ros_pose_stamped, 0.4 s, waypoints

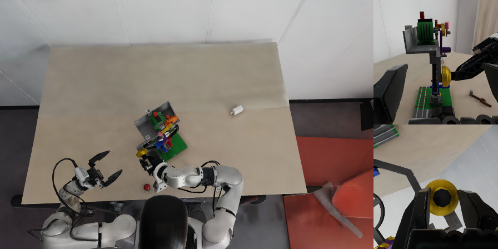R 257 115 178, 51 70 -50, -53 71 46, 28. L 227 212 241, 62 -77 13, -78 -63 -1, 78. Camera 26 -43 1092, 38 1 -92, 4 -100 1
right_pose: {position: {x: 0.2571, y: 0.1152, z: 0.1778}, orientation: {x: -0.164, y: 0.850, z: 0.342, w: 0.366}}
right_gripper: {position: 0.0285}
left_pose: {position: {x: 0.2266, y: 0.2116, z: 0.2407}, orientation: {x: 0.592, y: -0.288, z: 0.680, w: 0.323}}
left_gripper: {position: 0.0780}

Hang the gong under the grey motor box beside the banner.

right_pose: {position: {x: 0.2636, y: 0.1142, z: 0.1823}, orientation: {x: -0.241, y: 0.844, z: 0.207, w: 0.433}}
right_gripper: {position: 0.0294}
left_pose: {position: {x: 0.2266, y: 0.2116, z: 0.2406}, orientation: {x: 0.592, y: -0.288, z: 0.680, w: 0.323}}
left_gripper: {position: 0.0793}
